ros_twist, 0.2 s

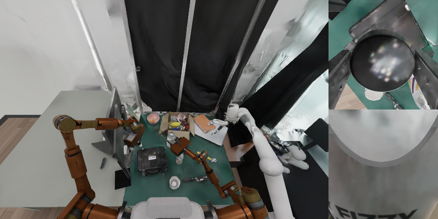R 522 -51 322, 73 66 -20, 67 -75 -2, 66. L 444 211 406, 0 0 -100, 90 -44 -1, 40. Camera -59 18 1329, 68 -1 -74, 0 -100 0

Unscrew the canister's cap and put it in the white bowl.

right_twist: {linear: {x: 0.060, y: -0.452, z: 0.044}, angular: {x: -0.08, y: -0.03, z: -1.04}}
right_gripper: {position: 0.055}
left_twist: {linear: {x: 0.000, y: 0.000, z: 0.000}, angular: {x: 0.00, y: 0.00, z: 0.00}}
left_gripper: {position: 0.029}
